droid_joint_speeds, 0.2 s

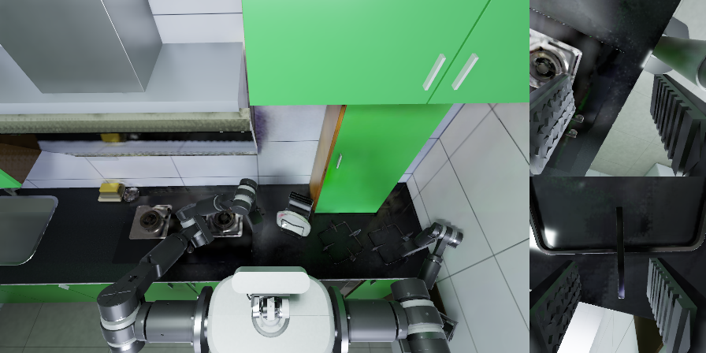R joints -97 59 133 -107 31 119 -49, 346 -667 90, 0 0 -100, 34 -94 0, 40. L joints -144 -105 153 -109 -60 132 -39, 368 67 402, 0 1 -100, -91 -42 -1, 45. Camera -94 2 1419, 56 1 -83, 0 -100 -2

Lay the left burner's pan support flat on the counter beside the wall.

[0.29, -0.10, -0.08, -0.06, -0.02, 0.31, 0.10, 0.50, 0.00, 0.00, 0.00, 0.00, 0.00, 0.00, 0.00, 0.44]
